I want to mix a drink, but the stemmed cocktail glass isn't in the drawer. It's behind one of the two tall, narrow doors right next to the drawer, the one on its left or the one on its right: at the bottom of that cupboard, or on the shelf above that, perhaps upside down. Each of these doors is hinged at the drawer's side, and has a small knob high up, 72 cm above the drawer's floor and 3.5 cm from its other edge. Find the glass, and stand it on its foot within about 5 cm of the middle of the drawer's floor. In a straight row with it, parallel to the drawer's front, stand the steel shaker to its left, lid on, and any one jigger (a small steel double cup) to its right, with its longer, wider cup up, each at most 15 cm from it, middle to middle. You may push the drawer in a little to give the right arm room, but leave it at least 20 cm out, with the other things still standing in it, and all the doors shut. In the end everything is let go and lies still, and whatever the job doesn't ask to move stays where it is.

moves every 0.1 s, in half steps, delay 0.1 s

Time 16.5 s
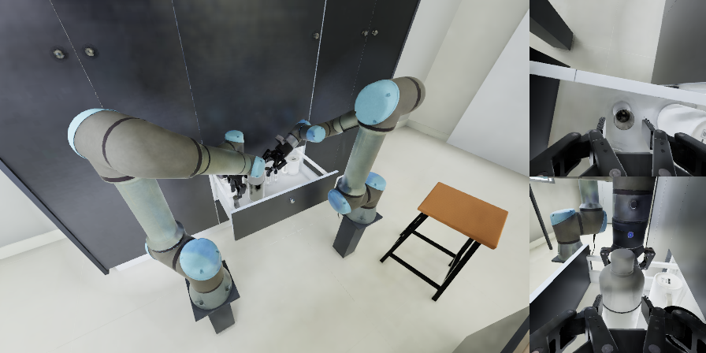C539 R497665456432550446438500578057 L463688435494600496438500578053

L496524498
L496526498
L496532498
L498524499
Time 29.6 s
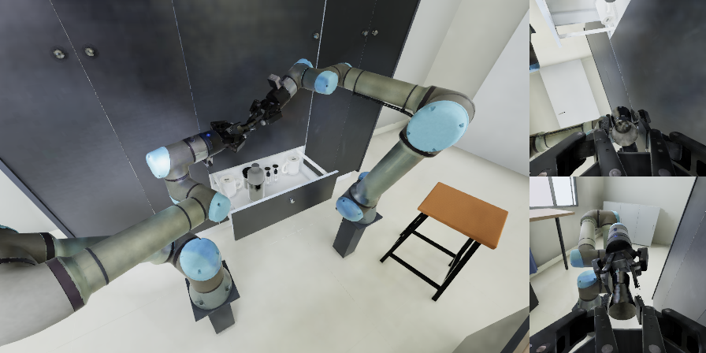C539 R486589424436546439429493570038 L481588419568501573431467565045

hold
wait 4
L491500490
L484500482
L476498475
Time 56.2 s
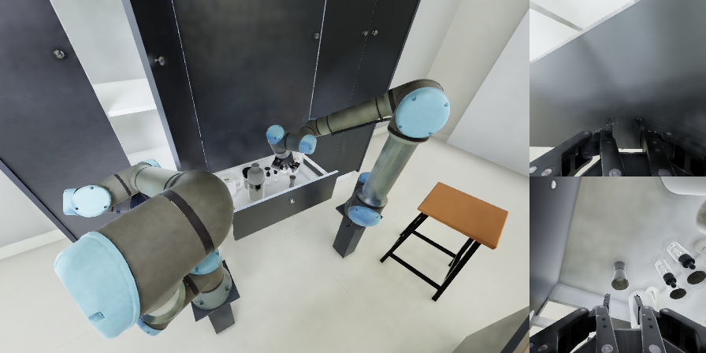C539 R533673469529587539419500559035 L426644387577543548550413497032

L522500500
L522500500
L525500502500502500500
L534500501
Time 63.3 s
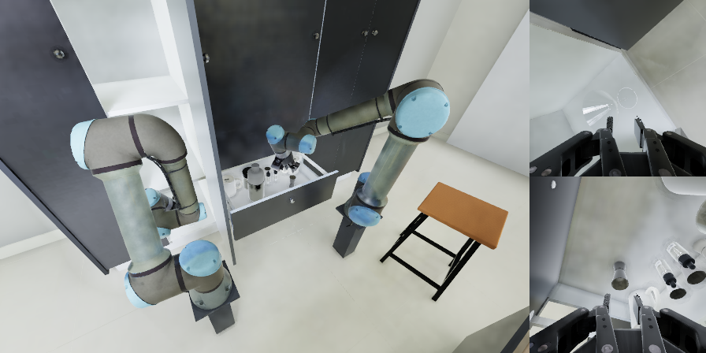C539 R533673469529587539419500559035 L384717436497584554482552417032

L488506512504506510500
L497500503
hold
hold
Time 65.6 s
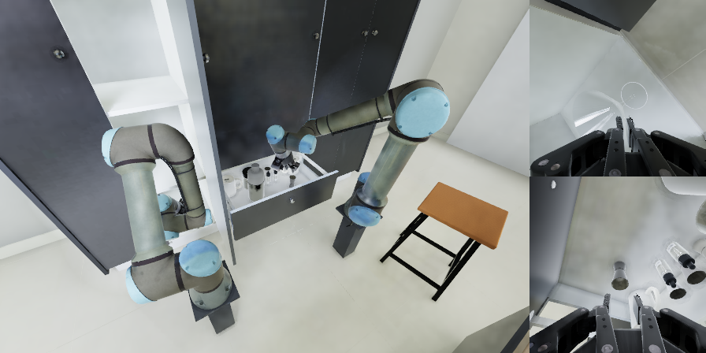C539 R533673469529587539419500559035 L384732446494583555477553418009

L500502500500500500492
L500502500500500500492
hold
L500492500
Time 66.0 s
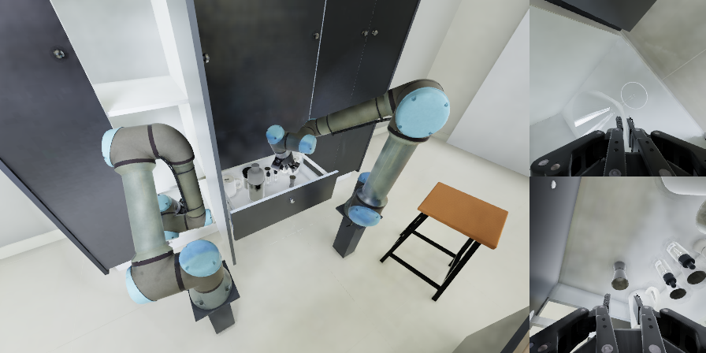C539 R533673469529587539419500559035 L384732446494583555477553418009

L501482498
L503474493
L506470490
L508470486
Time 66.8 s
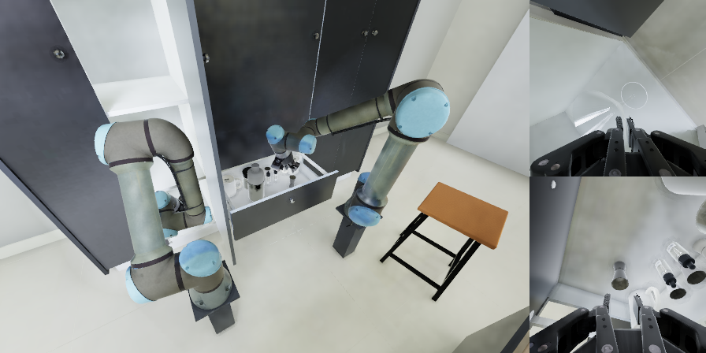C539 R533673469529587539419500559035 L385725443493583555477552418009

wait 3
L490494450492496499492
L477488337471490501492
L477486228454486500492
L488492296465490501492
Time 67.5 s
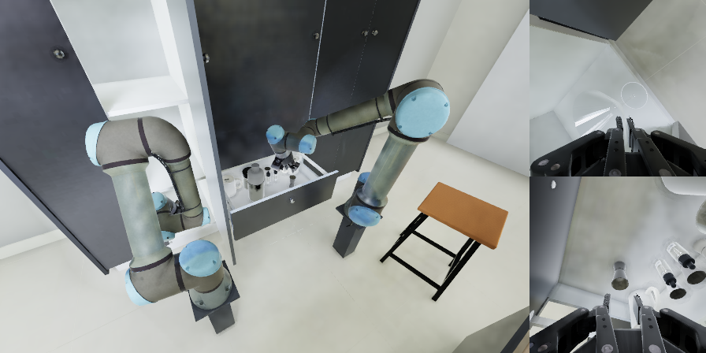C539 R533673469529587539419500559035 L383724426492589546480543412009

L503496358477494499492
L503500447492498499492
L503500458494498500492
hold
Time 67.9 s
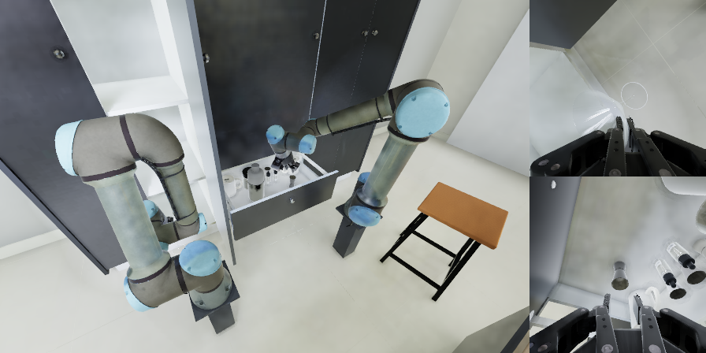C539 R533673469529587539419500559035 L383723401490594532484530406009

hold
hold
hold
L481496477497492503492
L435484417489472511492
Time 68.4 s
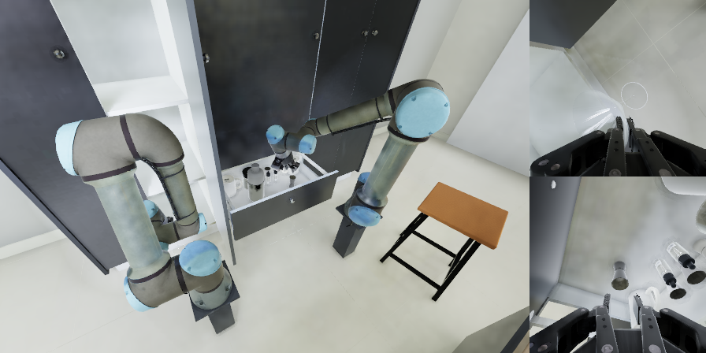C539 R533673469529587539419500559035 L382723400490594532484530406009

L388468338480448522492
L375456281475434529492
L399454276474438526492
L439466334482456518492
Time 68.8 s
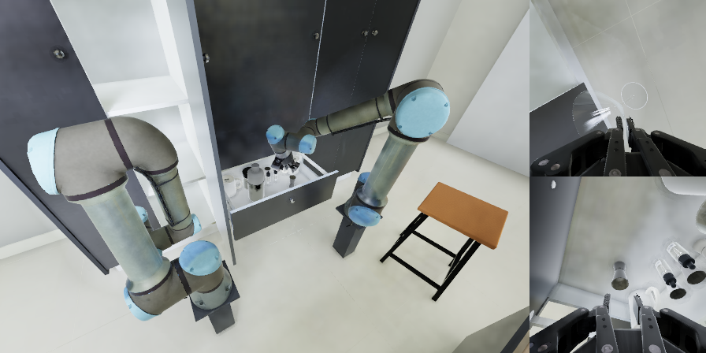C539 R533673469529587539419500559035 L362716367468594510516516403009

L476482418490478509492
L496496479497494501492
L501500498
hold
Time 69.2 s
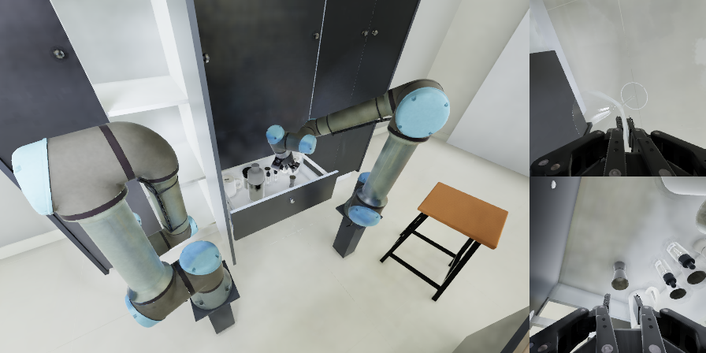C539 R533673469529587539419500559035 L359714356464593503524513404009

hold
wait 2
R485492494499504508500
R450474479495510528500
R399440458489518556500
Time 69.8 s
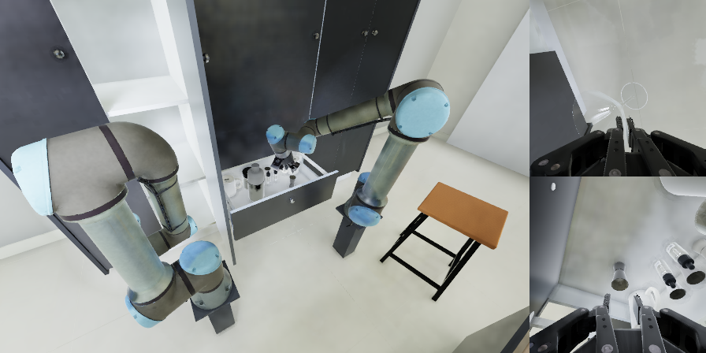C539 R530672468526589538421497561035 L359714356464593503524513404009

R356402435483522577500
R335362418476522590500
R337332408471518590500
R358318404470512583500
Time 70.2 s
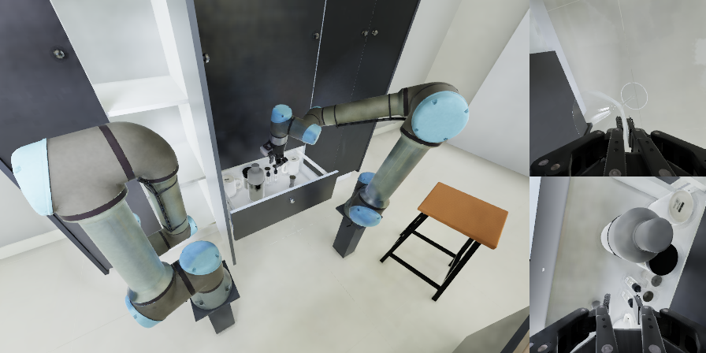C539 R506654457487596526437472572035 L359714356464593503524513404009

R394334412472506566500
R437382439481502544500
R475442472492500520500
R494484493
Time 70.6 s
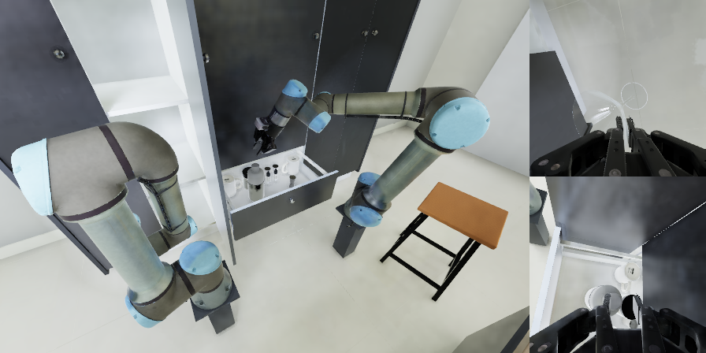C539 R488627443452587513453462580035 L359714356464593503524513404009

hold
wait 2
R488490493497500503500
R455466473488498514500
R414434447473498528500
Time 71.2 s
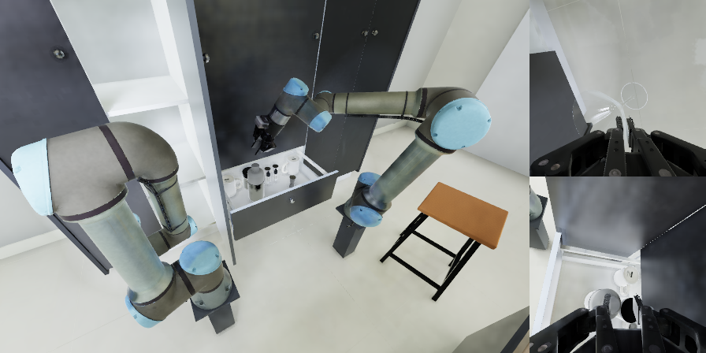C539 R486625441449586511454463580035 L359714356464593503524513404009

R384402419461494540500
R376378403454490543500
R384366395452484543500
R405370400456482538500
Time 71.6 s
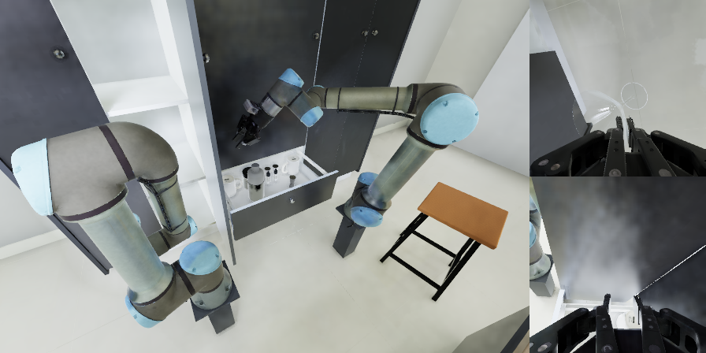C539 R467608427431572490458472586035 L359714356464593503524513404009

R433392416464484528500
R460430444477488519500
R482470475488494508500
R494494493
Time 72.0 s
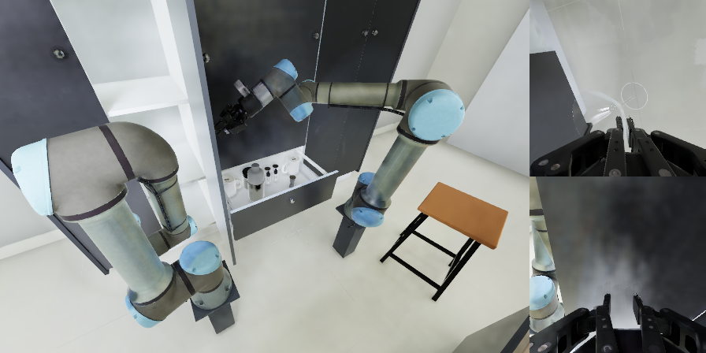C539 R456590413422554469453482587035 L359714356464593503524513404009

hold
hold
hold
R493500497 L500500500502496501492
R487500495 L500500500504492502492
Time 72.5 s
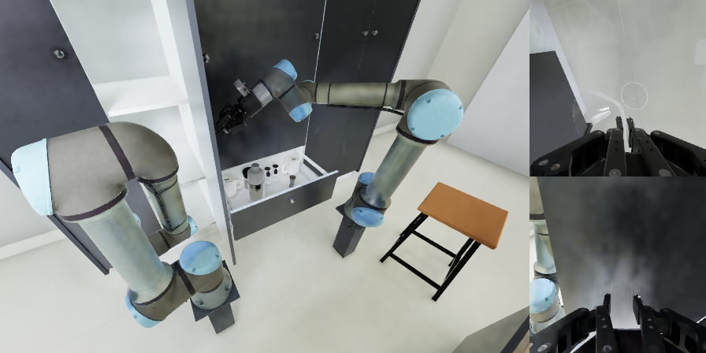C539 R455590413422554469453483587035 L359714356464593503525513404009

R484500491 L500500500504488500492
R486500492 L502500501504490500492
R486500492 L500500500503490499492
R488500493 L499500502504490500492
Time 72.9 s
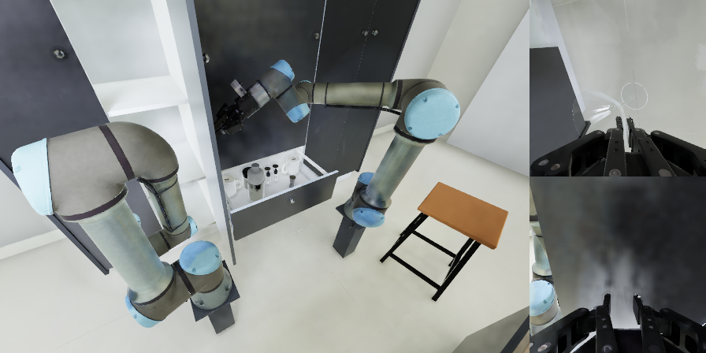C539 R452590412422554469453483587035 L359714356464593504531516406009

R488500493 L499500502504488500492
R490500494 L499498502504488500492
R490500494500502500500 L500500500504488500492
R490500494 L500500500504488500492
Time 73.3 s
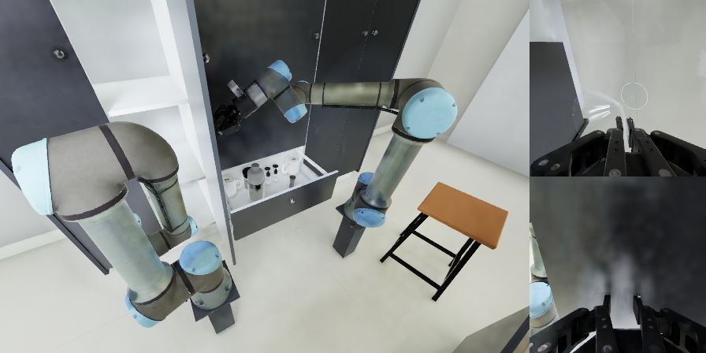C539 R451590411422554469454483587035 L359714356464593503538518409009

R486500492500504500500 L499500502504488500492
R482500490500504500500 L500500500504490500492
R477500488500508500500 L500500500504490500492
R473500487501508498500 L497500501504488500492
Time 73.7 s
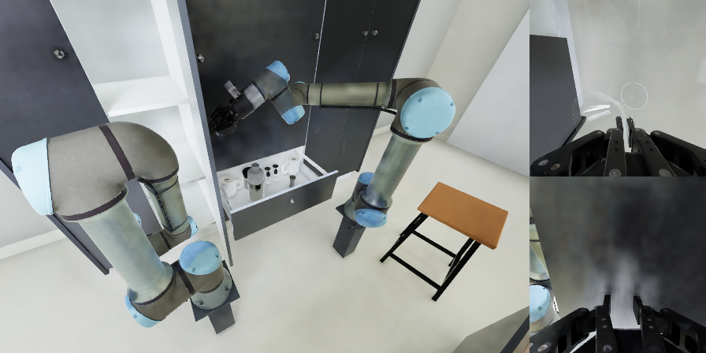C539 R448590410421554471456483588035 L359714356464593504544520412009

R469500485501508498500 L500500500504488500492
R471500486500508500500 L500500500504488500492
R470500488500508500500 L499498502504488500492
R470500490500510500500 L499500502504488500492
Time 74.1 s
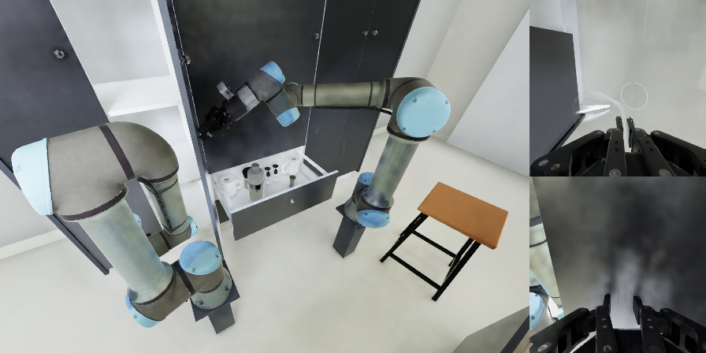C539 R443590408420555475461483590035 L359714356464593504550523417009

R467500491500508500500 L499500502504488500492
R469502491500508500500 L499500502504490500492
R469500491500508500500 L500500500504488500492
R468500493500508500500 L500500500504488500492
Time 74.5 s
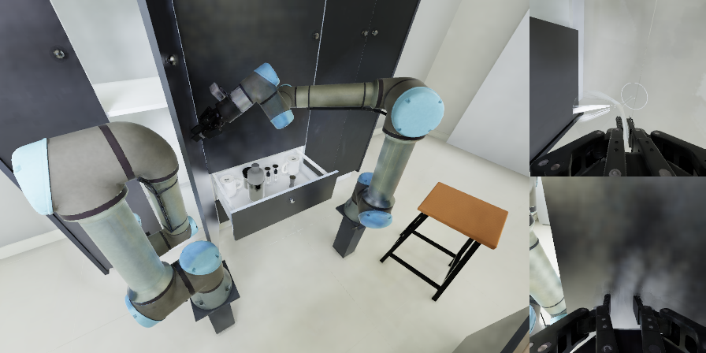C539 R437590406419555480465483592035 L359714356464593504556525421009

R468500493500508500500 L500500500504488500492
R467500495500508500500 L500500500504488500492
R469500496500510500500 L500500500504488500492
R467500497500508500500 L500500500504488500492
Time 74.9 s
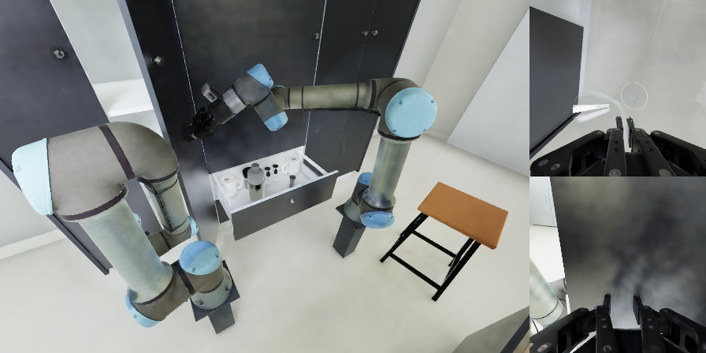C539 R431590405418555485471483594035 L359714356464593504563527427009

R467500497500508500500 L500500500504488500492
R467500497500508500500 L500500500504488500492
R470502498500510500500 L500500500504488500492
R469502502500508500500 L500500500504490500492
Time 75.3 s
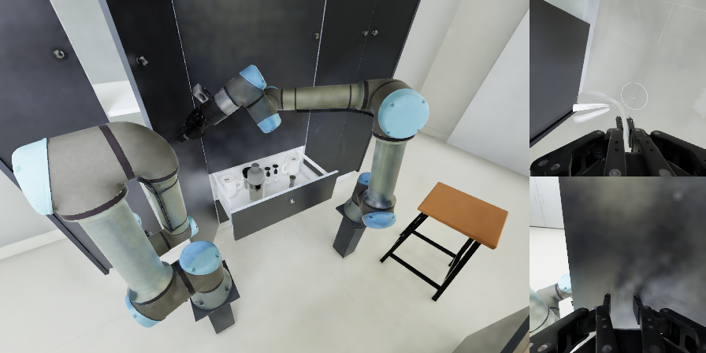C539 R425590405417555489476483596035 L359714356464593504568529432009

R467502501500508500500 L500500500504488500492
R466500503500508500500 L499500502504488500492
R469502502500510500500 L500500500504488500492
R469502507500508500500 L500500500504488500492
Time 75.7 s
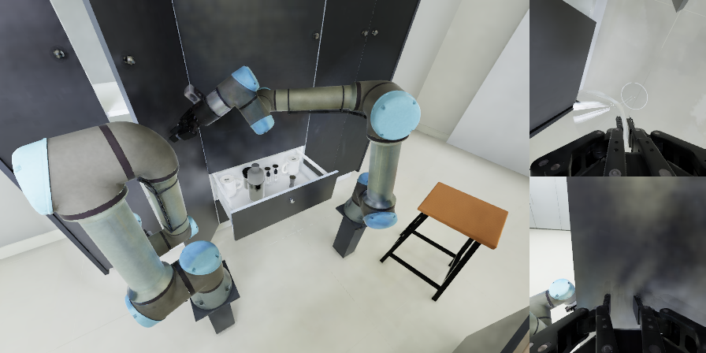C539 R419590406416554494482483597035 L359714356464593504573531439009

R467502506500508500500 L500500500504488500492
R467500506500508500500 L500500500504488500492
R469502507501510498500 L500500500503488499492
R470502509501508498500 L500500500504488500492
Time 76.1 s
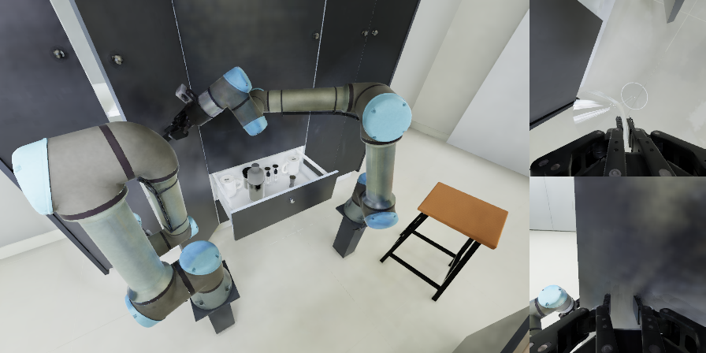C539 R414590407416554498486483598035 L359714356464593504577532445009

R469502511500508500500 L499500502504488500492
R469502511500508500500 L497500501504488500492
R469502511500510500500 L500500500504488500492
R469502513500508500500 L499498502504488500492
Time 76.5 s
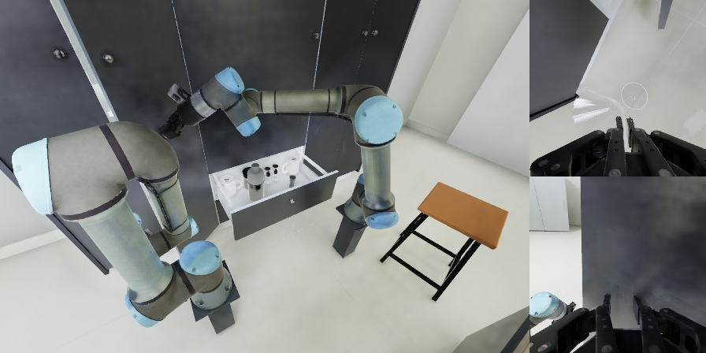C539 R408590409416554503492483598035 L359715356464593503582533453009

R470502514500508500500 L499498502504488500492
R470502514500508500500 L499500502504488500492
R472502516501510498500 L497500501504488500492
R472502516500508500500 L497500501506488500492
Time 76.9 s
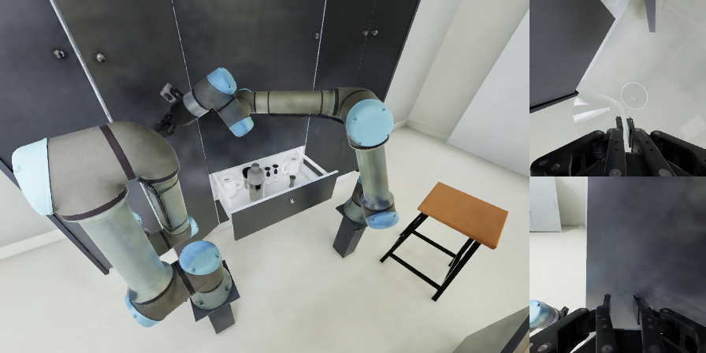C539 R402590412416554508498483598035 L359714356464593503585535461009

R473502517500508500500 L500500500504488500492
R473504517500508500500 L499498502504488500492
R483502515501506498500 L500500500503492499492
R483504515501506498500 L498500499503492499492
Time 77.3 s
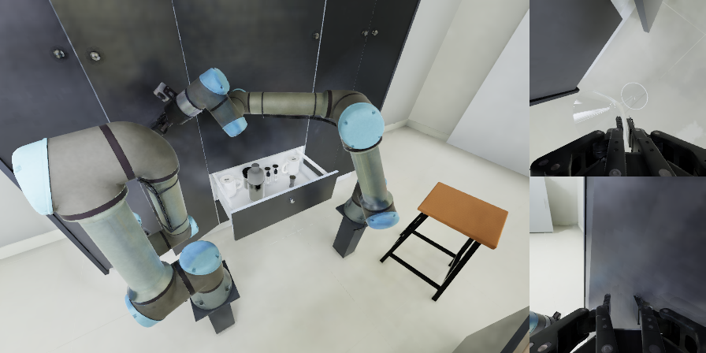C539 R398590415417554512503482598035 L359714356464593503588535468009

R480502516500506500500 L499500502504492500492
R474502522500510500500 L499500502504488500492
R500500500500500500500 L500500500500500500492
R500500500 L500500500500500500492
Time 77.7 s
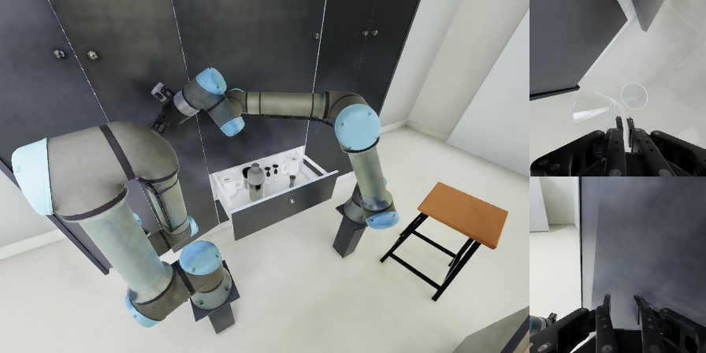C539 R396590416417554514505482598035 L359714356464593503589535472009

R517506490
hold
hold
hold
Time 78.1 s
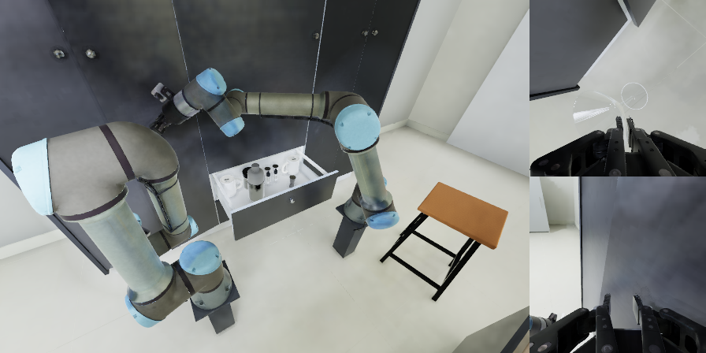C539 R397590416417554513504482598035 L359714356464593504589535472009

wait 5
R490500509500504500500 L500500500502496501492
R482500516500508500500 L500500500503494499492
R474500520498508499500 L500500500503492499492
R481504514 L500500500503492499492
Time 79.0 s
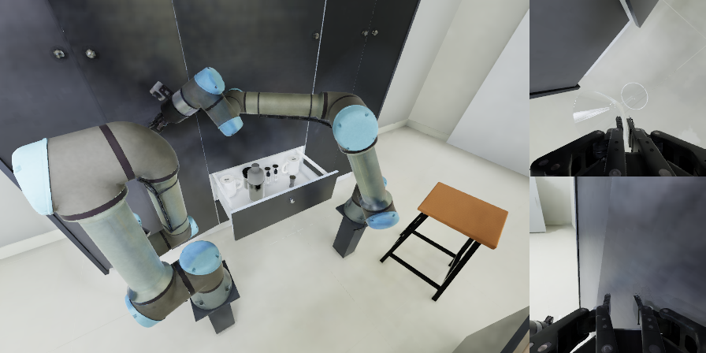C539 R394589418418554516507482598035 L359714356465593503590535475009

R487504510 L499498502504490502492
R490506509501502498500 L497498501504492502492
R489504511 L500500500504492500492
R486504512501504498500 L498500499503492499492
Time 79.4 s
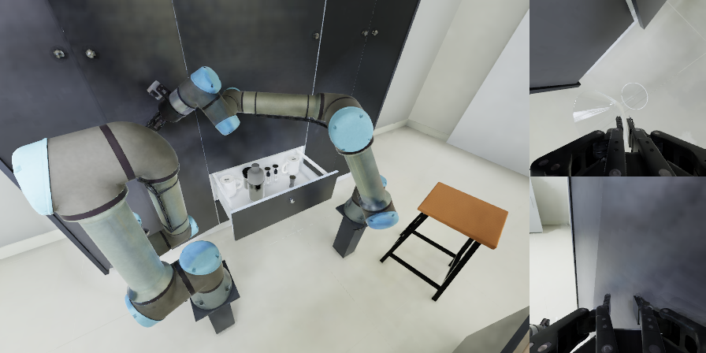C539 R393589420418555517508482598035 L359714356464593504591536481009

R486504514500504500500 L500500500504490500492
R482506518500508500500 L497500501502490501492
R479506519500510500500 L499498502504492500492
R485504515500508500500
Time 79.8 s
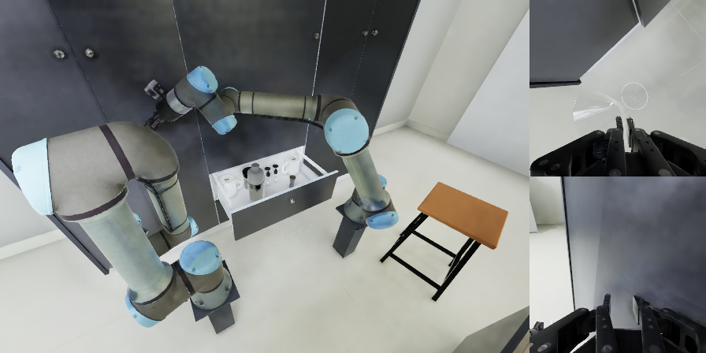C539 R390589423419555520512482598035 L359714356464593503592536487009

R489504511 L499498502503496499492
R492506508 L497500501502494501492
R496502500 L497496501502492501492
R501500492 L500494500502492501492
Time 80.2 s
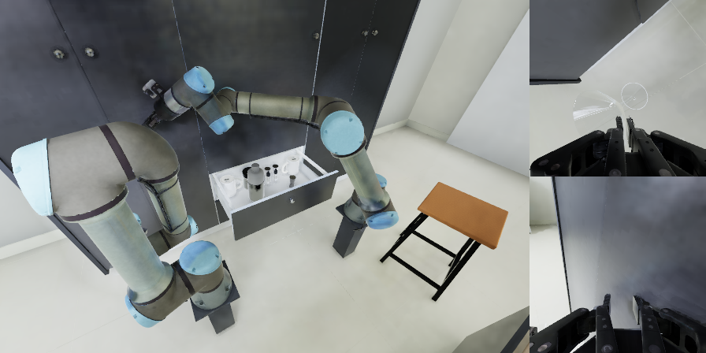C539 R389589424419554521514482597035 L359714356464593504593536490009

R505496487 L500492500503494499492
R506494485 L499492502
R508494486 L499494502503496499492
R506496485 L500494500
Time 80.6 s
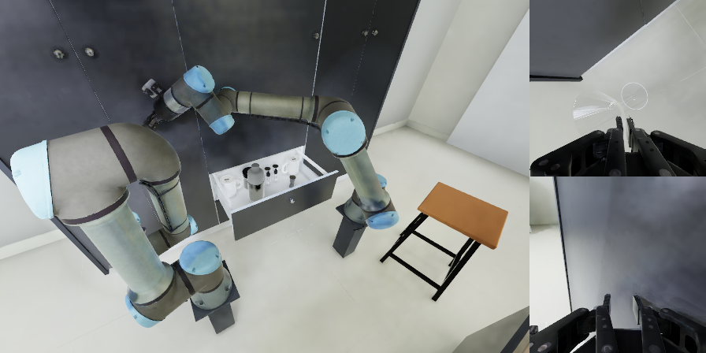C539 R389589423419555521514482597035 L359713356464593503593536494009

R504498491
R504488491 L498486499502496501492
R504478491 L499476502504492502492
R505468487 L499468502504490500492
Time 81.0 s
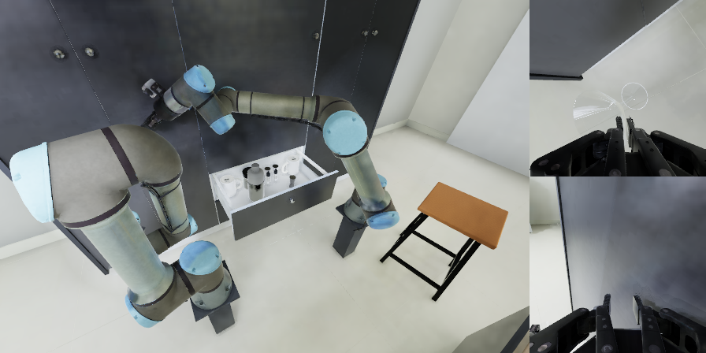C539 R390587421419555521514482597035 L359711356464593503593536497009

R504476491 L499476502504492500492
R502486494 L497488501
R501496498
R501496498
